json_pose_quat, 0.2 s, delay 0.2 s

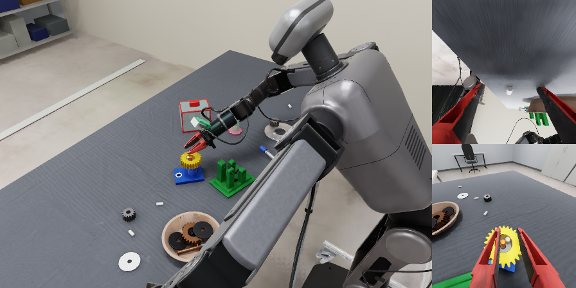R 454 62 125, 48 77 -43, 85 -53 1, 29. L 138 448 12, -7 -54 -84, 99 -13 0, 88. Camera -140 808 906, 42 -66 -63, -84 -54 0
{"right": {"position": [0.454, 0.062, 0.125], "rotation": [0.258, -0.737, -0.411, -0.470], "gripper": 0.029}, "left": {"position": [0.138, 0.448, 0.012], "rotation": [0.188, 0.719, 0.634, -0.215], "gripper": 0.088}}

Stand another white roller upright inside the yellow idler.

{"right": {"rotation": [0.258, -0.738, -0.411, -0.470], "gripper": 0.030}, "left": {"position": [0.137, 0.449, 0.012], "rotation": [0.187, 0.721, 0.631, -0.215], "gripper": 0.047}}
